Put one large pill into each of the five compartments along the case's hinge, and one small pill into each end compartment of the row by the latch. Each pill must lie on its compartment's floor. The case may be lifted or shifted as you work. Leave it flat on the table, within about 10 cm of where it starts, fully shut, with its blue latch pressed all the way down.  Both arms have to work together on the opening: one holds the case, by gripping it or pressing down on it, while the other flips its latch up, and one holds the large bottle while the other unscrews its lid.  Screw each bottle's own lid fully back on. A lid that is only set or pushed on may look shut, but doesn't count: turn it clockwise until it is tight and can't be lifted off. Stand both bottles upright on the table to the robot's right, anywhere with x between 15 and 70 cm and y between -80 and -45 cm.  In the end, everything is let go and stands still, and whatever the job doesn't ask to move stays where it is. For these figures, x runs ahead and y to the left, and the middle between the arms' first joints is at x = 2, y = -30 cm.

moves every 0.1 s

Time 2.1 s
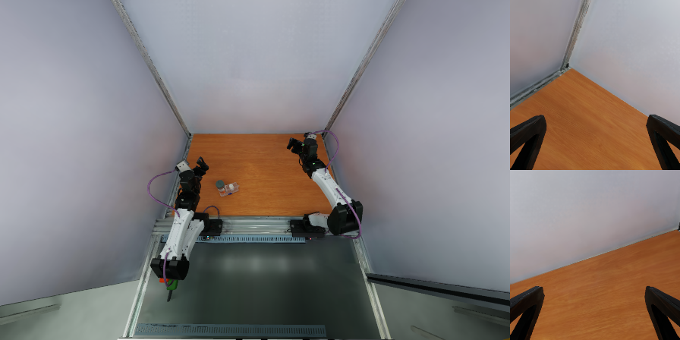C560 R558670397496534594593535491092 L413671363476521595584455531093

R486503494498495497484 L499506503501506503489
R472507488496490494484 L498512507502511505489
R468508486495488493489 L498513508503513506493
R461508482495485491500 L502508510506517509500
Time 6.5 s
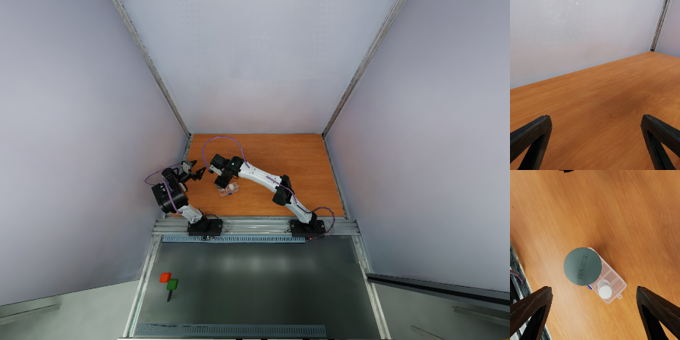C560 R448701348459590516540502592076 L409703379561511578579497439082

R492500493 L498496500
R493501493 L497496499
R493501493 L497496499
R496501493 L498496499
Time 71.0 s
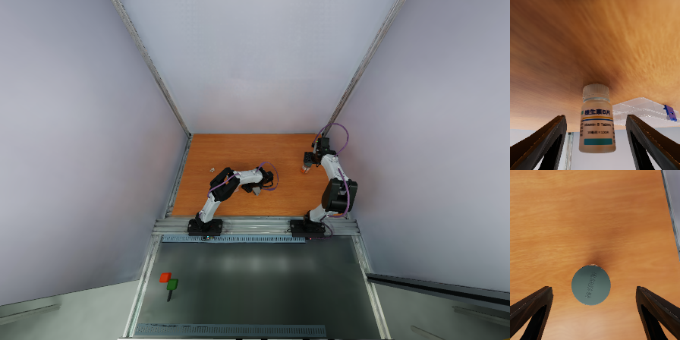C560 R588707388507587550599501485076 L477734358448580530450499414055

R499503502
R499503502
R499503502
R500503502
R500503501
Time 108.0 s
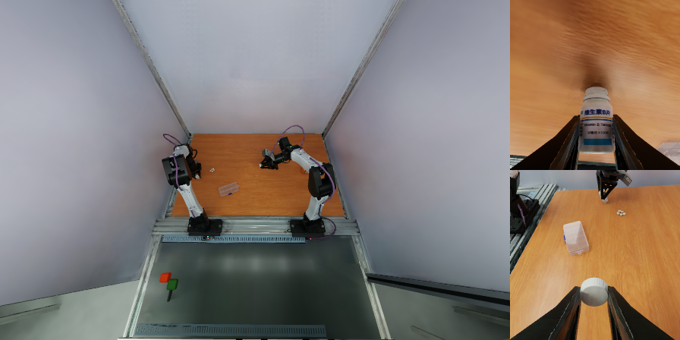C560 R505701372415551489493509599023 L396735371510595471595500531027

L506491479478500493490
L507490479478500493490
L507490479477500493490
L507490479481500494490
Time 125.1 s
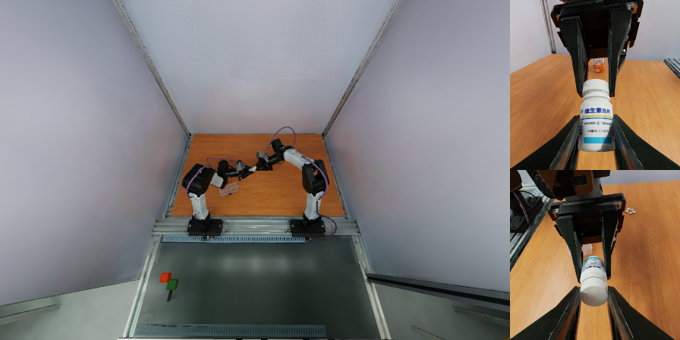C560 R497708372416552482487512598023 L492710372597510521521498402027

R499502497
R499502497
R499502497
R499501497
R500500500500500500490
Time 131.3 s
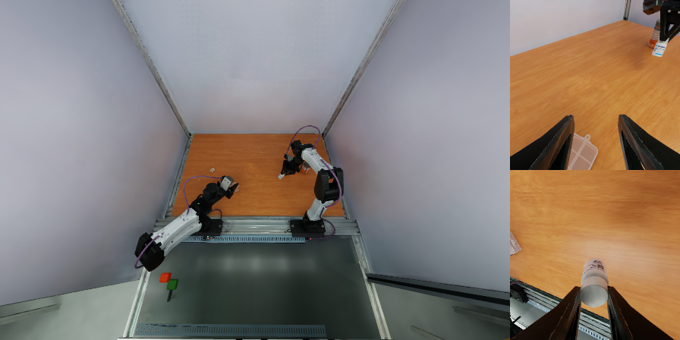C560 R540714364459591492591542499023 L466702348559536572577501437041

R541509492512491483490 L474535488489473505500
R545508494514490482490 L473534485490471504500
R547508497516489481490 L467535488491466505500
R541508496513491483490 L470531490493471504500
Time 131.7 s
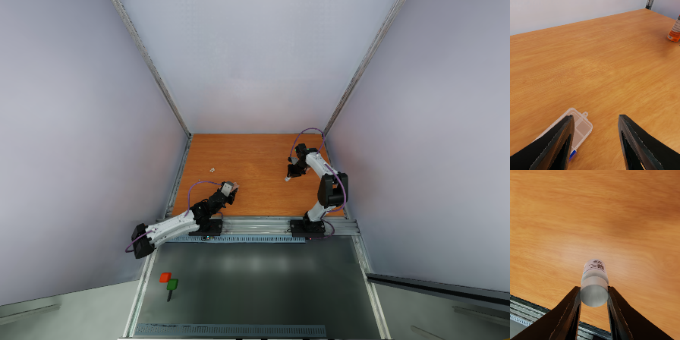C560 R553717360473596499596527512023 L465708340544543579588497452041

R545508496514491481490 L471536487495470504500
R548508498516489480490 L468540489496465504500
R541508498513491482490 L474536489498471505500
R536510499510492484490 L480537493500476503500
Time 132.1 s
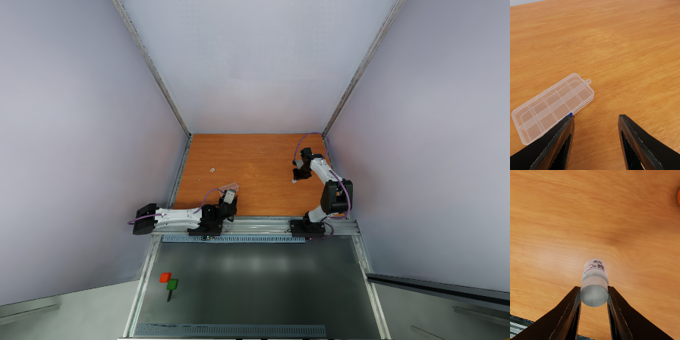C560 R563720358485599507597513521023 L462721333525553581595503469041

R528511503507493487490 L485527503504478497500
R525516500504494488490 L494525504505483495500
R524515499503496489490 L499527501505488496500
R520511500502497491490 L498517502505490495500
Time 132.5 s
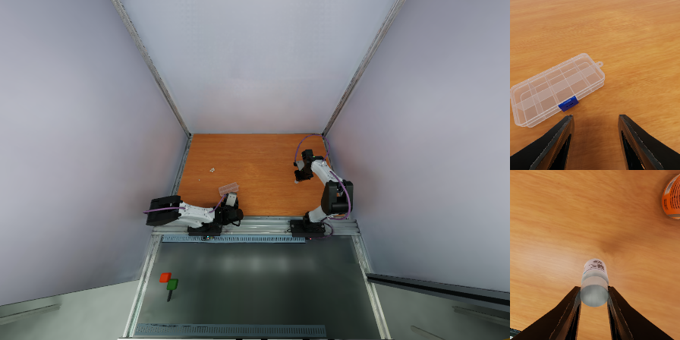C560 R567723358491599509596506527023 L462731333513553584598506481041

R515514500500498493490 L496505503505492493500
R513517499497499494490 L494498505505493494500
R511520497495499494490 L491497505505494497500
R510520496494499494490 L489499504504495500500
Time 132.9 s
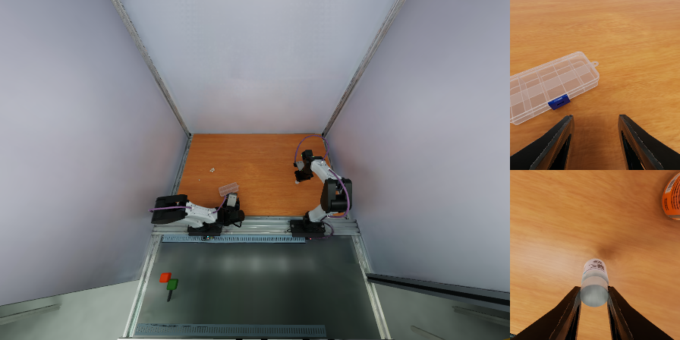C560 R569726359492599507596506528023 L464731333515552584599499483041

R510517497495500494490 L488500503504496502500
R510514498496500495490 L487500503504496503500
R509513498497500495490 L487500504504496503500
R509512499497500495490 L487500503504496503500
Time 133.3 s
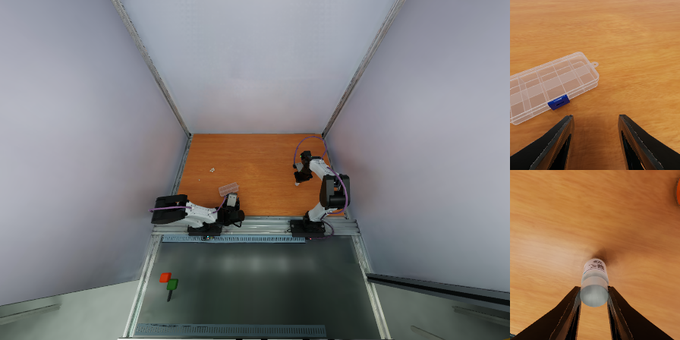C560 R569729358493600502596507528023 L464731333515551584599498484041

R509512500497500495490 L487500503504496503500
R509509500498500495490 L487501503504496503500
R509506501500500495490 L487501503504496503500
R509502502501500495490 L487501503504496503500
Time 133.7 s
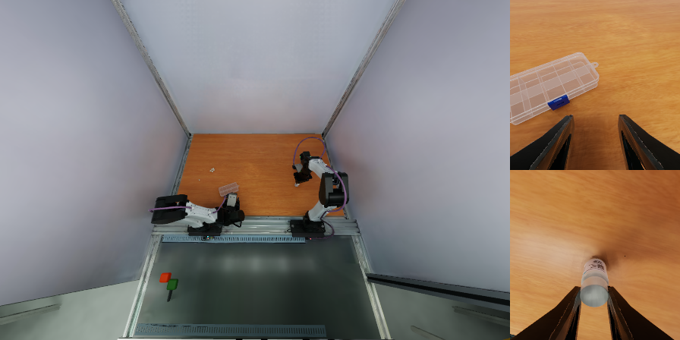C560 R569732357493600498596507528023 L464731333515551585599498484041

R509501502502500495490 L487501503504496503500
R509501502501500495490 L487501503504497503500
R509501502501500495490 L487501503504497504500
R509501502501500495490 L488502503503497504500
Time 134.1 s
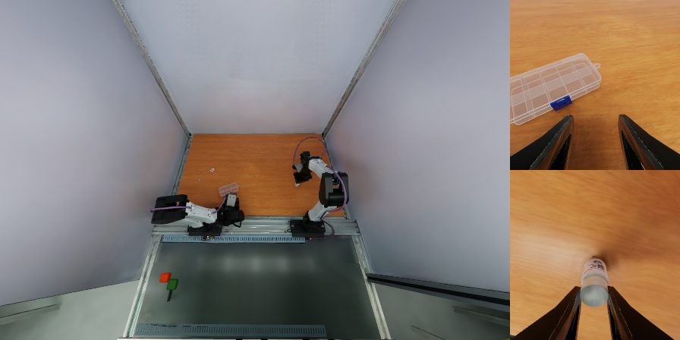C560 R569732357493600498596507528023 L463731333514550585599498485041

R509502502501500496490 L490501502502497503500
R509501502501500496490 L490501502502497503500
R508501501501500496490 L490501502502498503500
R507501501501499496490 L490501502502498504500
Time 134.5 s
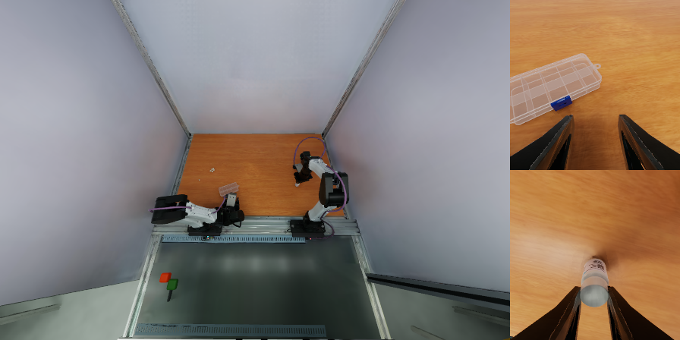C560 R570732358494600499596506528023 L463731333514550585599497485041

R506501501501499497490 L490502502502498504500
R506501501501499497490 L490502502502498504500
R506501501501500497490 L490502502502498504500
R506501501501500497490 L490502502502498504500
R505501501501500497490 L490502501502498504500
R505501501501500497490 L490502501502498504500
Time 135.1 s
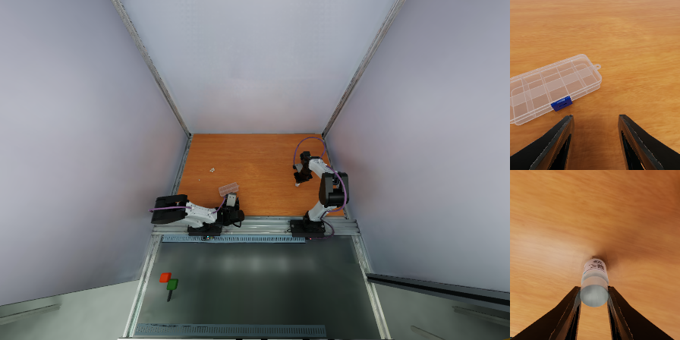C560 R570732358494600499596506528023 L463730333514550586599497485041

R506501501501500497490 L491502501502498504500
R506501501 L490502501502498504500
R506501500 L491503501501498504500
R505501500 L491502501501498504500
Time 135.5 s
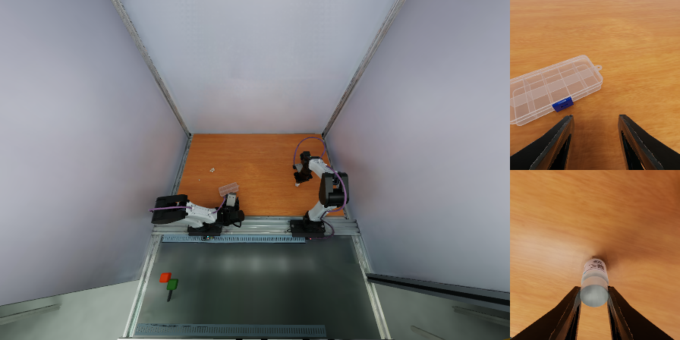C560 R570732358494600499596506528023 L463730333513549586599498486041

R505501500 L491503501501499504500
R506501500 L491503501501499504500
R506501500 L491502501501499504500
R505501500 L492502501501499503500
R505501500 L493502501501499503500
R506501500 L493502501501499503500
R505501500 L493502500501499503500
R505501500 L493502500501499503500
R506501500 L493502500501499503500
R505501500 L492502501501499503500
R505501500 L492502501501499503500
R506501500 L493502501501499503500
R506501500 L494501501501499503500
R506501500 L494501501501499503500
R505501500 L495501501
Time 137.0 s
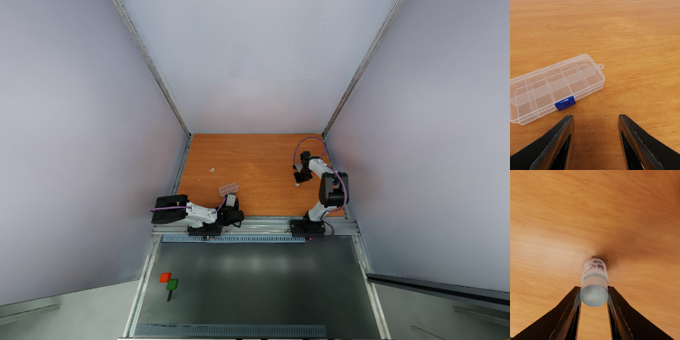C560 R570732358494600499596506528023 L462731333513549586599498486041

R505501500 L495501501
R505501500 L495501501
R504501499 L495501501
R504501499 L495501500
R504501499 L495501500
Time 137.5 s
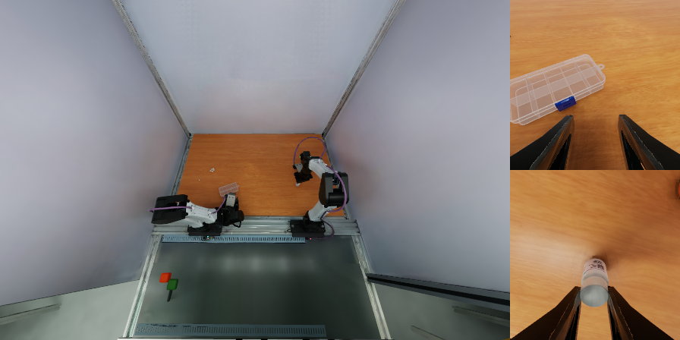C560 R570732358495600499596505528023 L462731333513549586599499486041

R504501499 L495501501
R504501499 L495501501
R504501499 L496501501
R503501499 L496501500
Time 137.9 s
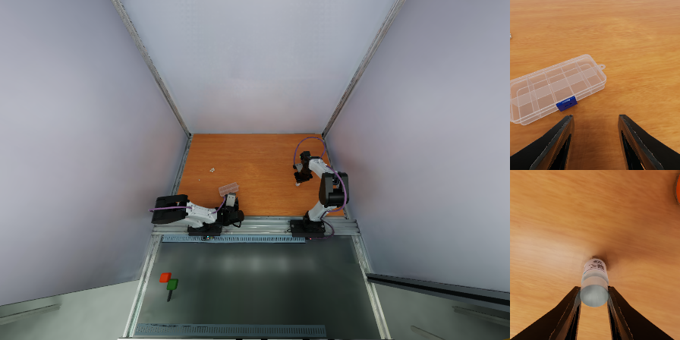C560 R571732358496600500596504528023 L462731333512549586599499486041

R502501499 L496501500
R501501498 L496501500
R501501498 L496501500
R501501498 L496501501
R501501498 L496501501
R500501498 L496501501
R500501497 L497501500
R500501497 L497501500
R500501497 L497501500
R500501497 L497501500
R500501497 L497501500
R500503497498500500490 L497501500
R500504498 L497501501
R500504498 L497501501
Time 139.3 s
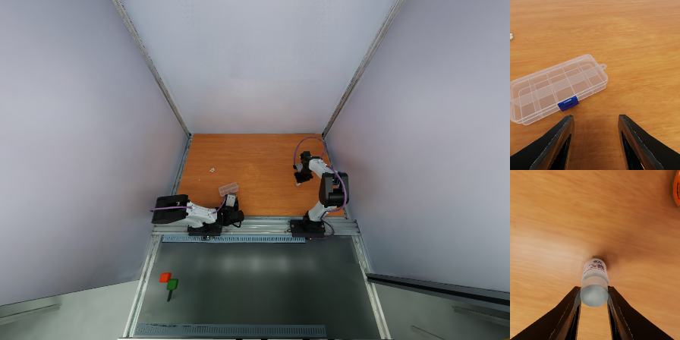C560 R571732358497600500596503528023 L461731333512549586599501486041

R500504498 L497500501
R500504498 L498500500
R500504498
R500504498498500500524
R500504498498500500524
R500504498498500500522
R500503498
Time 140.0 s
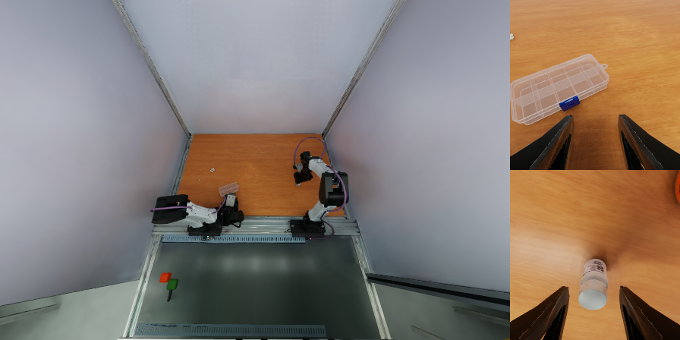C560 R571732358497600499596503528045 L461731333511549586599501486041

R500502499
R500502499
hold
R500482500508500500500
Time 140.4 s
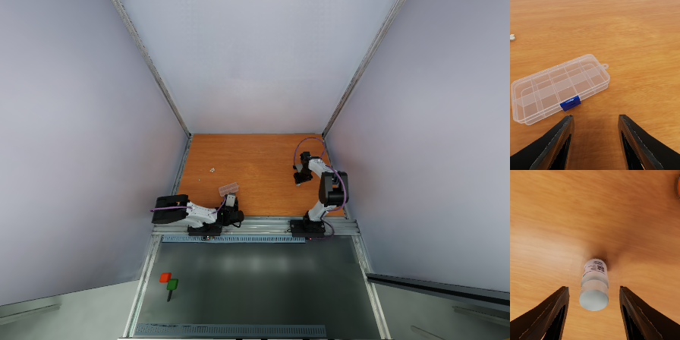C560 R571733358497600499596503528045 L461731333511549586599502487041

R500463501516500501500
R493451502522497503500
R485443506526494505500
R471462506521487509500
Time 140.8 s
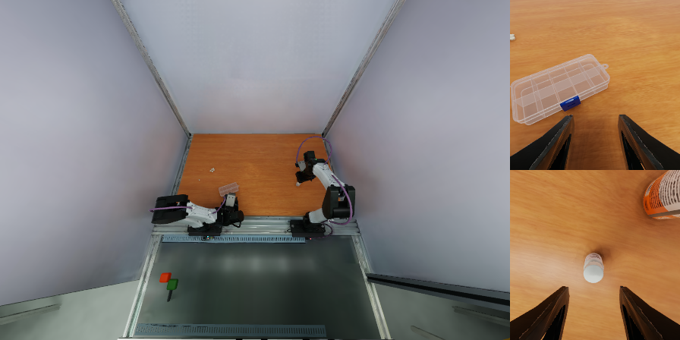C560 R571721358496598518595498530045 L461731333511549586599501487041

R459484503513481512500
R448500502508476514500
R444503504507475515500
R442501506509474516500
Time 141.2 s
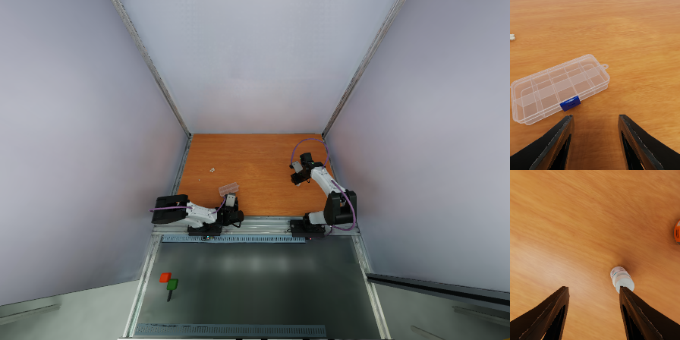C560 R559721357482596522588505548045 L461731333511549586599501487041

R442500507509474517500
R441501507509474518500
R441501506508474518500
R440500506508473518500
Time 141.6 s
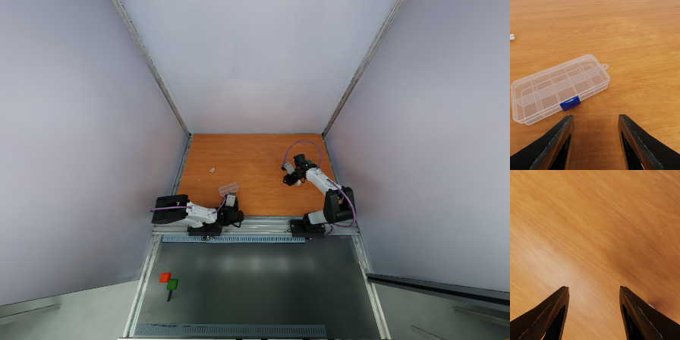C560 R545723358465591521573512567045 L461731333511549586599501487041

R439499505509473518500
R439498505509473519500
R439498504509473519500
R439497503509472519500
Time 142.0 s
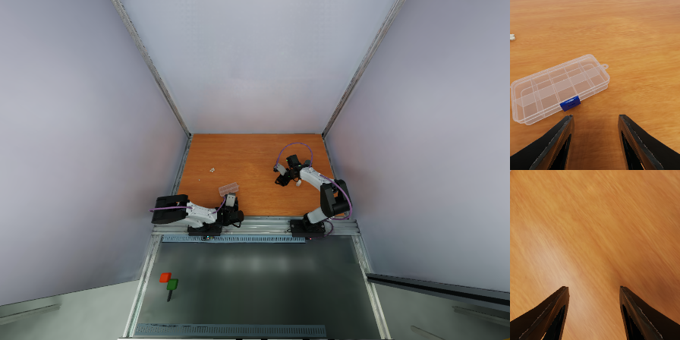C560 R533726359452586516556517581045 L461731333511549586599501487041

R439496502509472520500
R438493503509472520500
R437489506510472521500
R435486508511472522500
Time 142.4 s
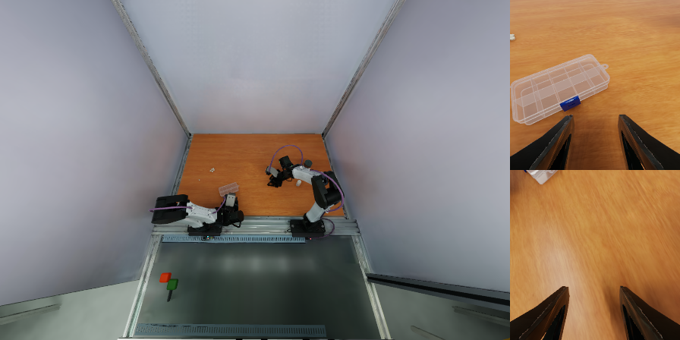C560 R518731358438578503530520593045 L461731333511549586599501487041

R435484507511472523500
R436485504511472522500
R437485502510472522500
R438485501509472522500
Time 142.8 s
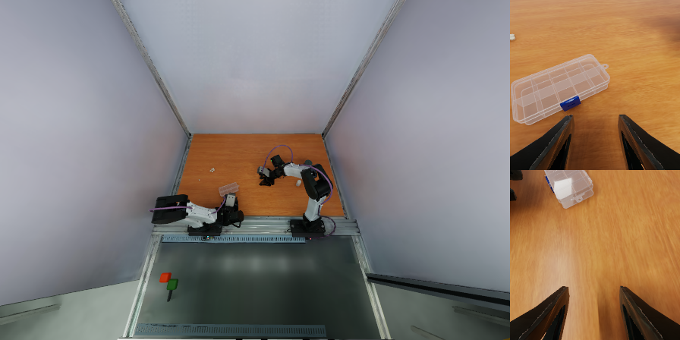C560 R504733360429570493508517598045 L461731333511549586599501487041

R438486500509471522500
R439487498508472522500
R439488495507472522500
R454486493505478518500
